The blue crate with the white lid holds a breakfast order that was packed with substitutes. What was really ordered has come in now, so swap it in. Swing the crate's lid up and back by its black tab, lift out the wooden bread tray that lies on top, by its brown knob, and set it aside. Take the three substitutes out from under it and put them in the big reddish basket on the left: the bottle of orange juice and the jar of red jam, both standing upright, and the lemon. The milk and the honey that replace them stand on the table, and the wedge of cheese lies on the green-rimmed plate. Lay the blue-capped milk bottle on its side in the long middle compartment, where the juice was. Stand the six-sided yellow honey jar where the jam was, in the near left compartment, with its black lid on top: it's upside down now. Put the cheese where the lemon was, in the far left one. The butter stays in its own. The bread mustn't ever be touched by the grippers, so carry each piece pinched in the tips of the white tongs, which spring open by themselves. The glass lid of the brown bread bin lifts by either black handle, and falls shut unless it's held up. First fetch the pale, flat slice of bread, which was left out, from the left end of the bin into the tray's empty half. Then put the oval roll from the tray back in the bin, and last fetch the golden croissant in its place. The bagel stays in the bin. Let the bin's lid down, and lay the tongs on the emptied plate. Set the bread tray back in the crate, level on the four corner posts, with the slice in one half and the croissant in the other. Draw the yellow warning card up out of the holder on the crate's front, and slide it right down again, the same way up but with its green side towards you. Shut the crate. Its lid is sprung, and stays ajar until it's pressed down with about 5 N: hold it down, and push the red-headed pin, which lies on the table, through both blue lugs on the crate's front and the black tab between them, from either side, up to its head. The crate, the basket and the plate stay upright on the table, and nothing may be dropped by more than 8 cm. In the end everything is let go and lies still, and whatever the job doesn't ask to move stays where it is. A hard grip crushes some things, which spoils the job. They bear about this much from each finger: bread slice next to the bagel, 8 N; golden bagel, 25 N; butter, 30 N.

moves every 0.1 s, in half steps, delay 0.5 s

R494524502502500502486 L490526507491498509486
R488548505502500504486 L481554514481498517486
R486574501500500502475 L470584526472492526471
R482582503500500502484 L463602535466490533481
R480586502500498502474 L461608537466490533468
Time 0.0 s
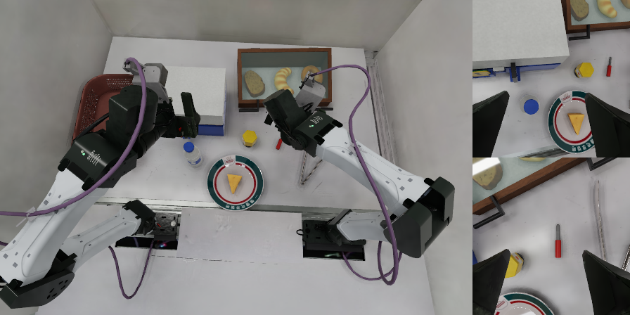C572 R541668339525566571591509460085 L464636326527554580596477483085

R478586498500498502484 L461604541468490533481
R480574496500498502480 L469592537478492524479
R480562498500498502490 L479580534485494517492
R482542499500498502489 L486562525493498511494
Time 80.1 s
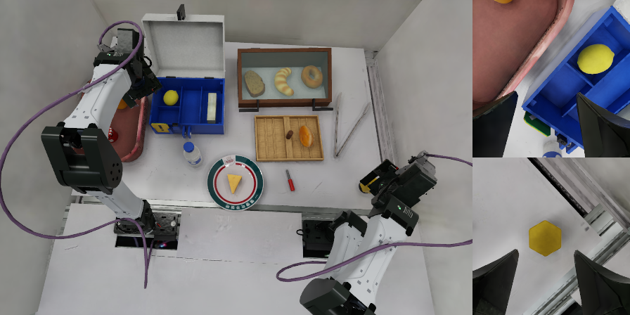C572 R615687292553570548569499427066 L425677366469587538576499565066

L521496518503486508500
L513492515503488508500
L507488510503490508500
L502486506503492510500
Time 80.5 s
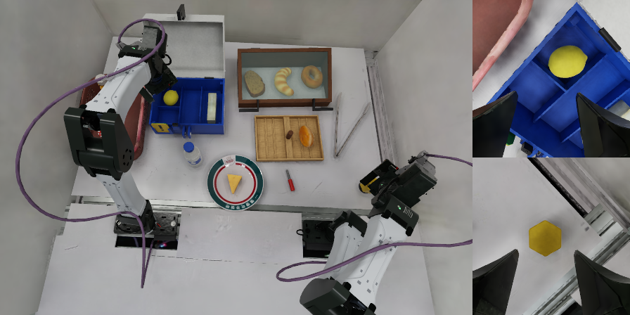C572 R615687292553570548569499427066 L435683373468587538573498568066

L498484502501492510500
L496482500501494510500
L494482498501492510500
L492484495501492510500
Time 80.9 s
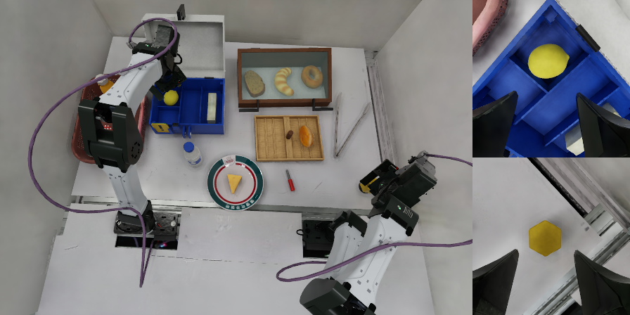C572 R615687292553570548569499427066 L439685376468587537572497569066

L492484495501492508500
L492484497501494508500
L494486496501494508500
L494490496500496506500
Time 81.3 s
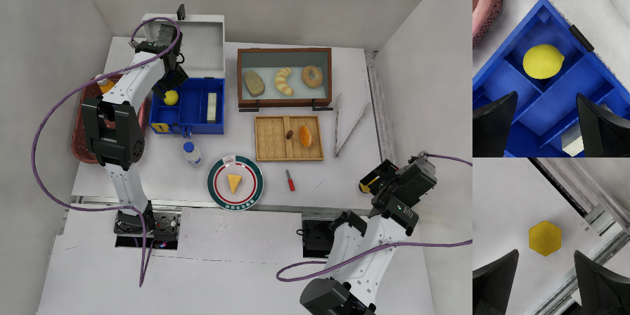C572 R615687292553570548569499427066 L439685377468587538572497569066

L496496496
L496500496
hold
hold
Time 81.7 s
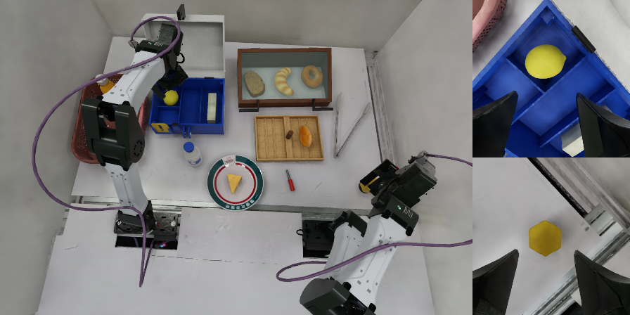C572 R615687292553570548569499427066 L439683377464586537571499571066

hold
hold
L494522521506500498500
L487542537510498497500
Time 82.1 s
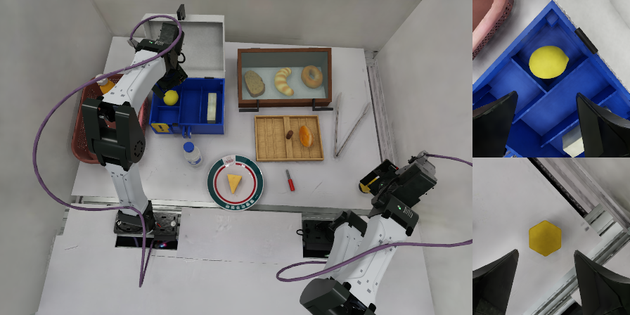C572 R615687292553570548569499427066 L438682376463585536570500571066

L481564540510498497500
L472580530504496498500
L471580516
L477568510500498500500
L488556505
L494548502500502500500
L494542500
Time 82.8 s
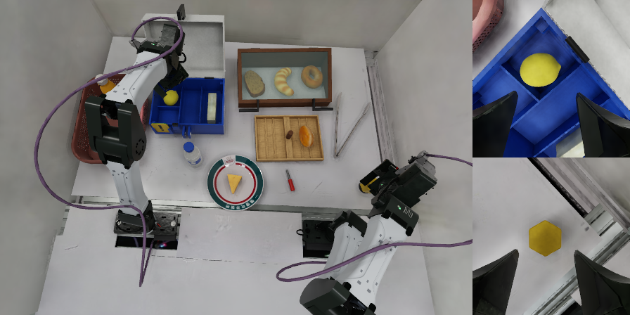C572 R615687292553570548569499427066 L437690380462584538569498573066

L494540498
L492538495496502500500
L494534494
L493532492
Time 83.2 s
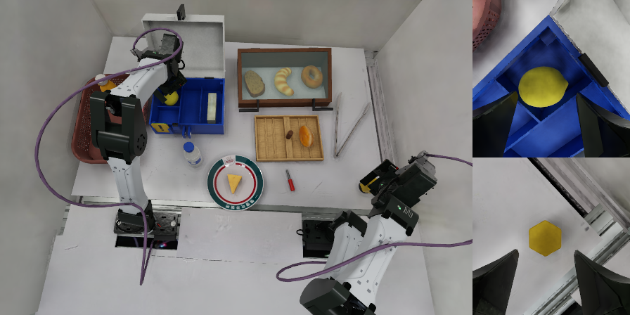C572 R615687292553570548569499427066 L436697381462584538568498573066

L493528490
L493524490
L493520492
L494516494
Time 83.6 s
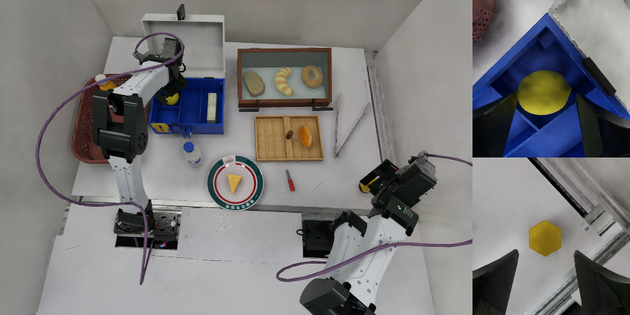C572 R615687292553570548569499427066 L436700381462585537568498573066

L494516494
L493516492
L494512494
L494506498
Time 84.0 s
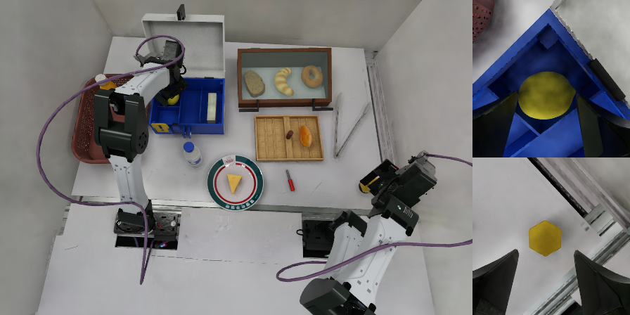C572 R615687292553570548569499427066 L435702381462585537568499573066

hold
hold
hold
hold
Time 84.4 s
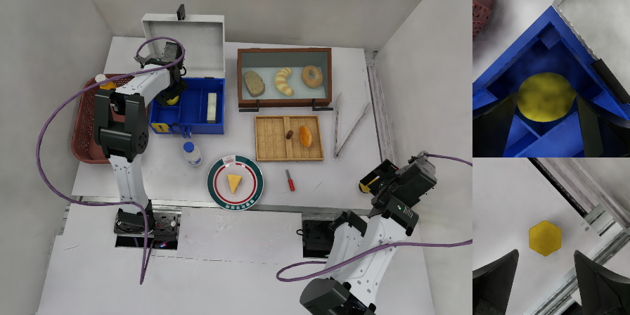C572 R615687292553570548569499427066 L435703380462585537568499573066

hold
hold
hold
hold
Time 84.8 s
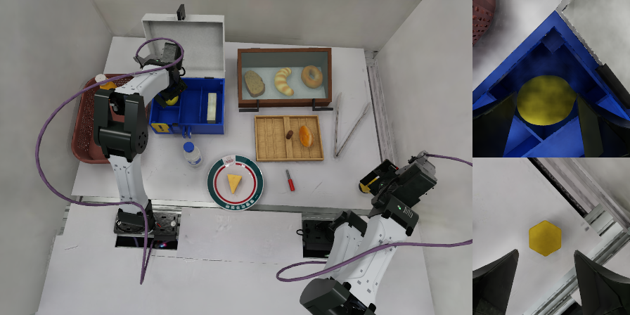C572 R615687292553570548569499427066 L434703380462585537568499573066

hold
hold
L500500498498500500460
L500500498498500500460
L500500498498500500460
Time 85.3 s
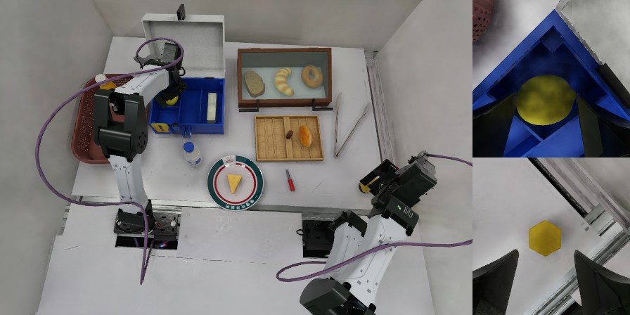C572 R615687292553570548569499427066 L435703380462585537569499573066

L500500498498498500460
L500500498498498500460
hold
L497478486492500501490
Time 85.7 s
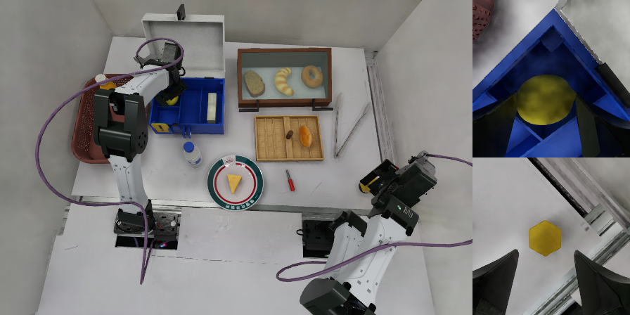C572 R615687292553570548569499427066 L435703380462585537569499573061

L496458472486500503490
L496428470486500503490
L496404470488500503490
L498370476496508498490
